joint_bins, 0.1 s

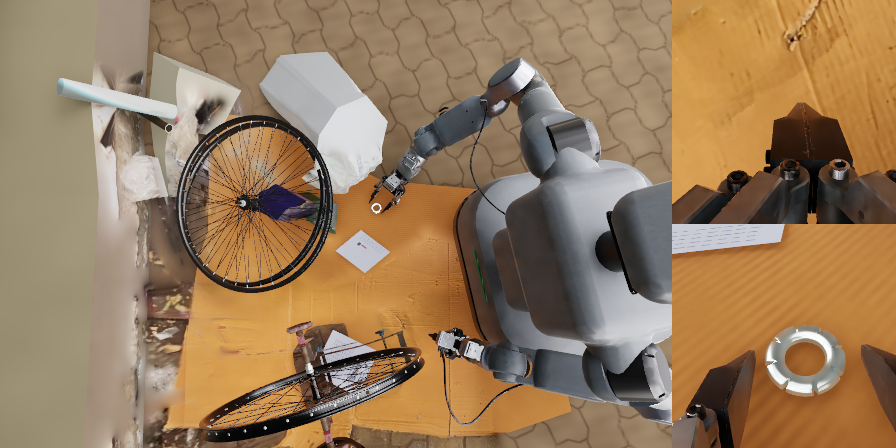R joints -83 47 2 63 27 28 -22, 280 -305 9, 64 51 -58, 62 -79 0, 55. L joints 108 -67 -20 -115 2 34 12, 207 155 95, 45 -26 -86, -50 -86 0, 0. Camera 484 -5 1532, -3 -17 -98, -98 19 0

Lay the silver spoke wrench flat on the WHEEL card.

128 128 128 128 128 128 128 140 128 128 128 128 128 128 128 0
